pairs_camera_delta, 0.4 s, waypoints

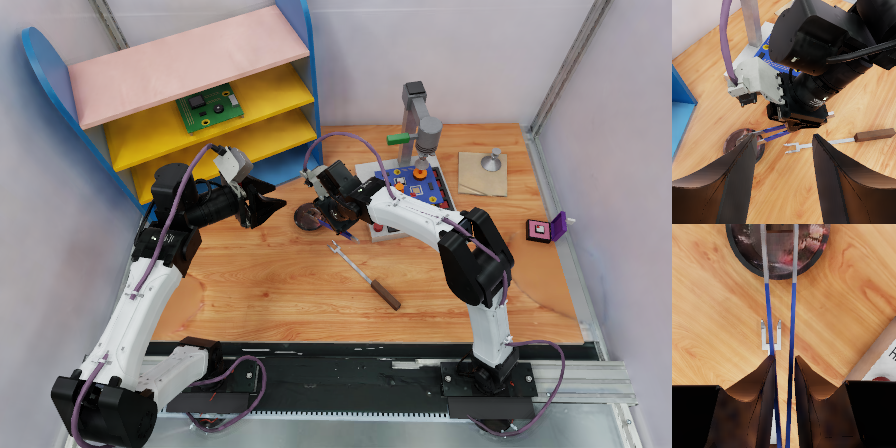R -2 2 1019, -34 9 94, 74 -59 33, 16. L -122 -58 800, 82 -39 41, 56 69 -46, 42. Camera 966, -4 -52 -85

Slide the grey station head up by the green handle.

R: position x=-3 y=+4 z=+9 rotation rx=+1.0 ry=-0.9 rz=+0.4 grip=-7 | L: position x=+0 y=+0 z=+0 grip=+1
